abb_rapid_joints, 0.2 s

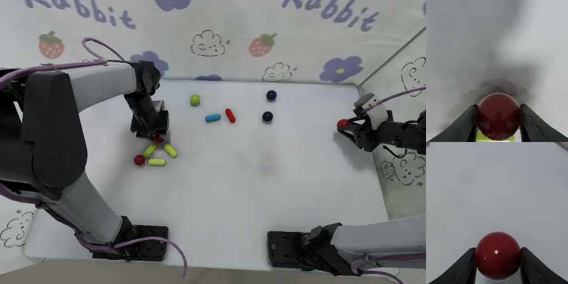R joints -41 106 61 -36 -39 -79, 328 -370 73, 50 40 -77, 65 -76 4, 35. L joints -5 115 70 -58 3 -11, 293 199 26, -22 -3 -97, 12 -99 0, 35. Camera 79 3 606, 33 3 -94, 4 -100 -2
T_ROB_R: MoveAbsJ [-40.5,105.8,61.0,-35.8,-38.9,-78.8], vmax, fine, tool0;
T_ROB_R: g_MoveTo 34.6;
T_ROB_L: MoveAbsJ [-4.6,114.9,70.2,-57.8,2.7,-11.0], vmax, fine, tool0;
T_ROB_L: g_MoveTo 34.6;

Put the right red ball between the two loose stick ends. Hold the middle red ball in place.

T_ROB_R: MoveAbsJ [-36.2,97.1,54.4,-36.9,-39.3,-75.0], vmax, fine, tool0;
T_ROB_R: g_MoveTo 22.5;
T_ROB_L: g_MoveTo 22.3;
